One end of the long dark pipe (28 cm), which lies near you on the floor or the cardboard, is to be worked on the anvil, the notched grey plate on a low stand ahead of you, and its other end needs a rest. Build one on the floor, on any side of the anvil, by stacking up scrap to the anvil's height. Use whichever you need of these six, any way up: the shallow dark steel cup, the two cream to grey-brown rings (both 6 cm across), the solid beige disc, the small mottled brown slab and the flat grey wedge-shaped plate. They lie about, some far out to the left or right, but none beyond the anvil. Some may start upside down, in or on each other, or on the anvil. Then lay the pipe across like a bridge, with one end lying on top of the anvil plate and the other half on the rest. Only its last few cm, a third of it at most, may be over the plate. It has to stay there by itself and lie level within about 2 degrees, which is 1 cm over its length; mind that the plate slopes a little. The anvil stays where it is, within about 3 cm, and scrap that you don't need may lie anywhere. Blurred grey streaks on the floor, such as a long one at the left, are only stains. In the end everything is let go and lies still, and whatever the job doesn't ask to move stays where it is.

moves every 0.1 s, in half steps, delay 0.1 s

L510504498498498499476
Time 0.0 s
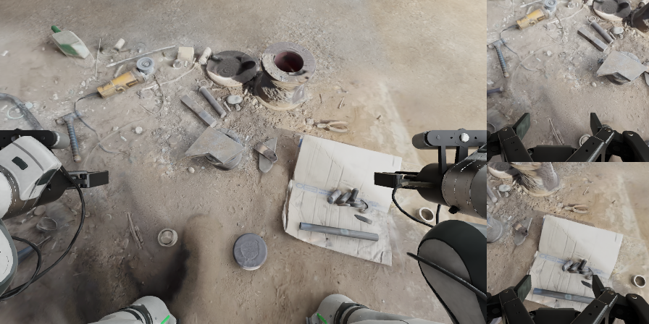C565 R591629302499589546600500501089e581580151 L410628301499587549600500502089e435577151

L519510497498496499476
L544524494496492498479
L563532491495488496490
L590546485492482494500
L602552482489478495500
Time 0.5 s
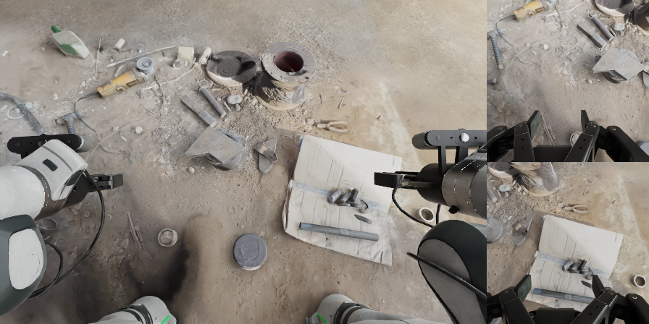C565 R591629302499589546600500501089e581580151 L420634299498589545600498509064e436578151

L615560479489476495500
L615560477489476495500
L615562473487476494500
L614562470487476494500
L612562465488476492500
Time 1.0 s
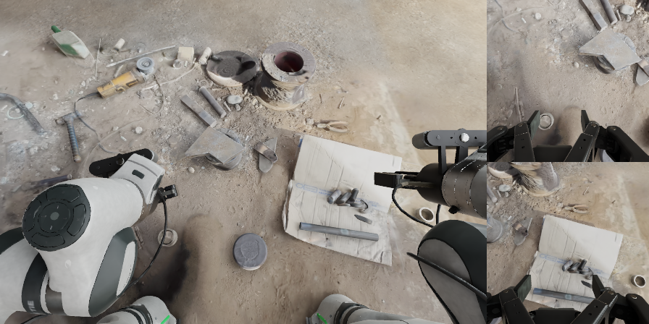C565 R591629302499589546600500501089e581580151 L449649292493594534595496530064e436577152

L609562461488476492500
L607562456490476493500
L608562454489476495500
L606564449487478494500
L603564445488478492500
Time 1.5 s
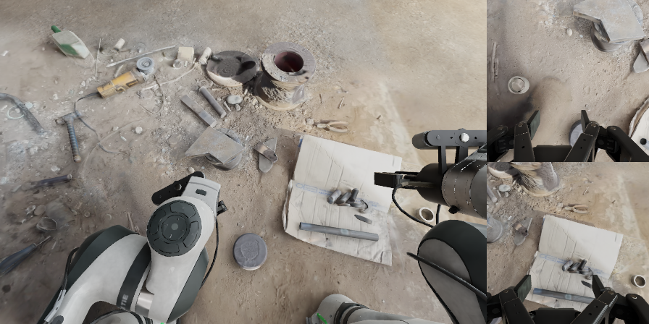C565 R591629302499589546600500501089e581580151 L476666281493597522586495551064e438571159

L601564445488476492500e531480534
L599566439490476493500e536484532
L601564440489476495500
L600564442488476492500
L598564443488478492500
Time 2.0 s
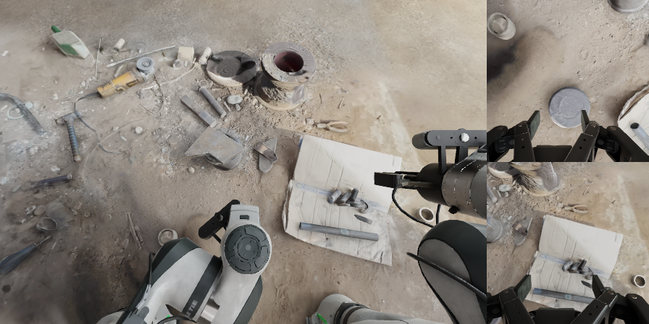C565 R591629302499589546600500501089e581580151 L502682264495599510573496568064e445565168

L594562446490478493500
L578552454491480496500
L566542464493484497500
L540528479495490498500
L529518484497494497500
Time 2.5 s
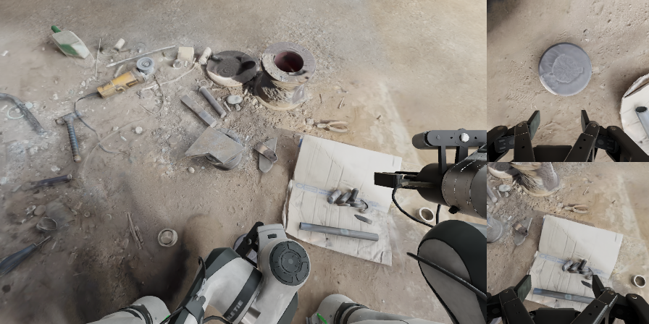C565 R591629302499589546600500501089e581580151 L521695252498600501560500580064e454561181

L511508494
L505504498
hold
hold
hold
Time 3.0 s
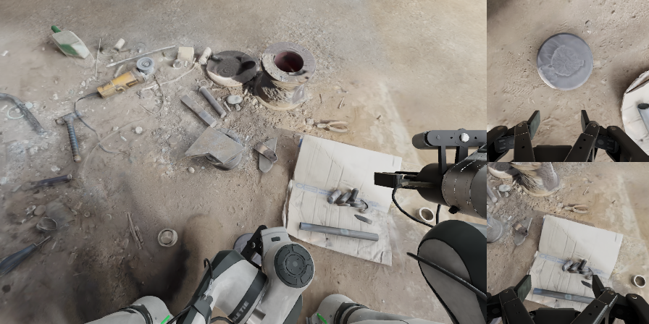C565 R591629302499589546600500501089e581580151 L524697251499600501559500581064e456562183

L502508501
L502516501
L503540503
L502556505
L503572508
L504578506
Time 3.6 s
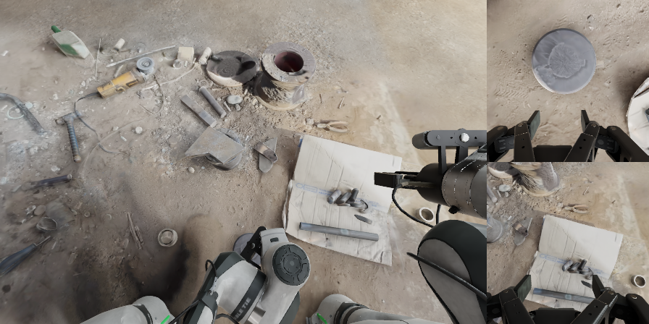C565 R591629302499589546600500501089e581580151 L524705251499600500559500581064e462563187

L505576504
L504570502
L504546500
L502528501
L501510503
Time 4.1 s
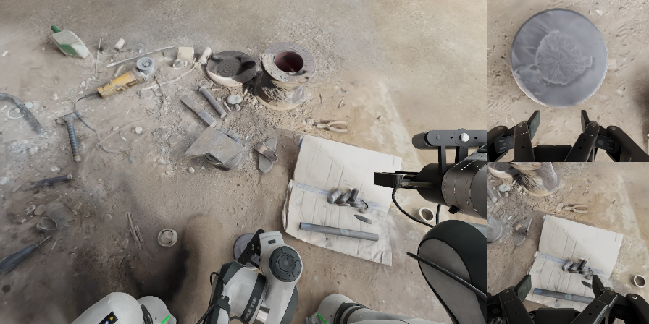C565 R591629302499589546600500501089e581580151 L524721252499600501559500581064e475571188

L501504503
hold
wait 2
L491502505
L487502510
L482500512
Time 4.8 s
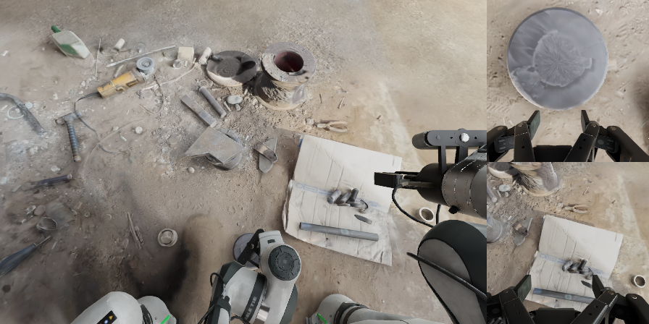C565 R591629302499589546600500501089e581580151 L524722252500600501559500581064e476571189

L484498512
L483498510
L483498510
L482500512
L481500513
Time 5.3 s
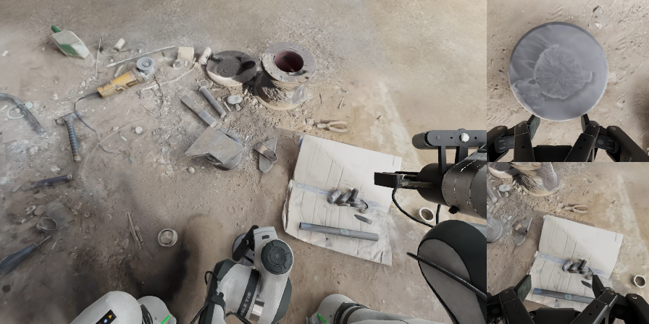C565 R591629302499589546600500501089e581580151 L520722255500600501559500581065e476571190

L481500513
L479500513
L480498511
L480498511
L479498513
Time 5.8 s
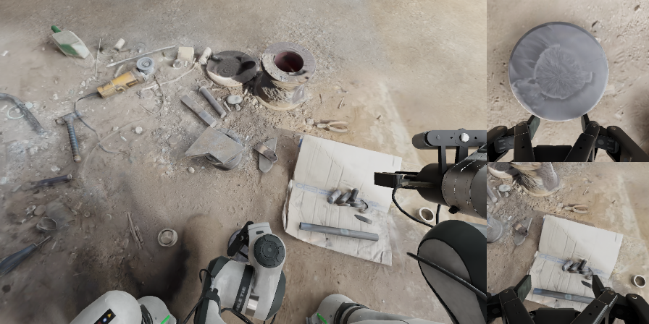C565 R591629302499589546600500501089e581580151 L516722258500600501559500581065e476570192

L479500513
L479500513
L480500511
L480500511
L480500511
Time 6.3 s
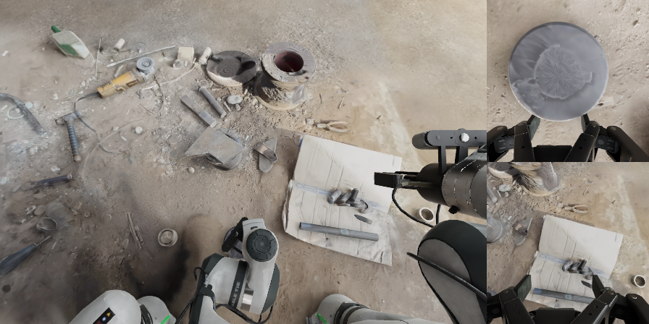C565 R591629302499589546600500501089e581580151 L512722261500600501559500581065e476569194

L480500511
L479500513
L479498513
L479498513
L480500511
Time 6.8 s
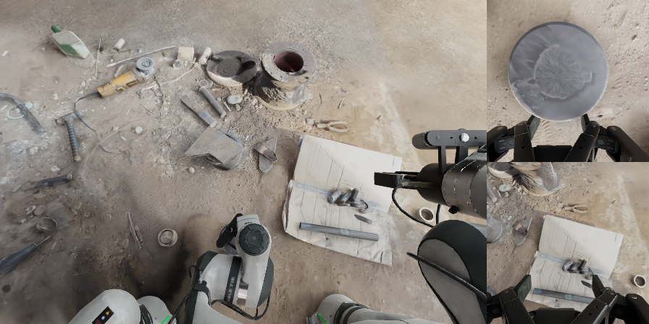C565 R591629302499589546600500501089e581580151 L508722264500600501559500581065e476569196

L482500512
L480500511
L480500511
L480500511
L480500511
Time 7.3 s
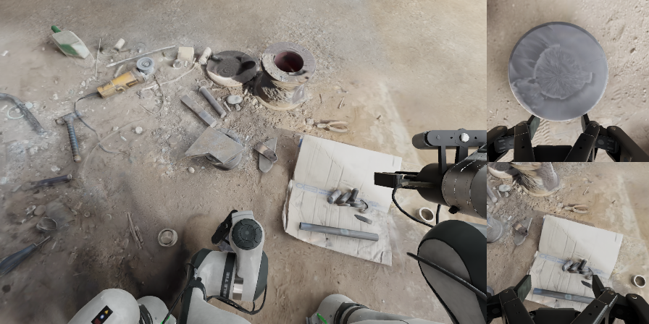C565 R591629302499589546600500501089e581580151 L504722267500600501559500581065e476568198

L479500513
L480500511
L480500511
L480498511
L480498511
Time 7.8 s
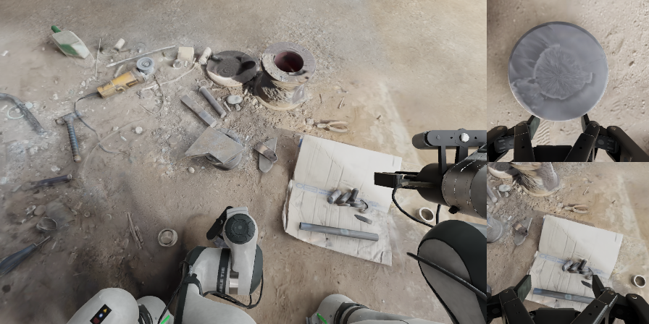C565 R591629302499589546600500501089e581580151 L500722270500600501559500581065e476568200

L477500512
L480500511
L480500511
L480500511
L480500511
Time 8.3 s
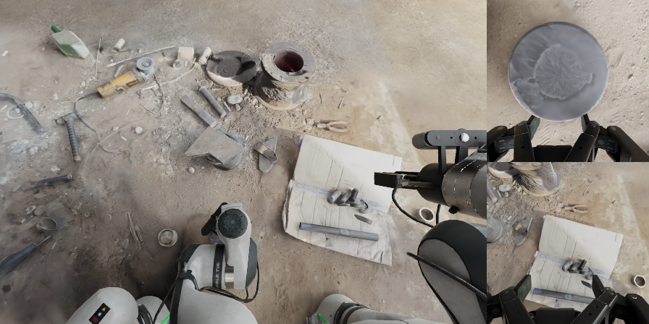C565 R591629302499589546600500501089e581580151 L496722273500600501559500581065e476568202

L480500511
L480500511
L480500511
L479498513e504502502
L480498511e504504500
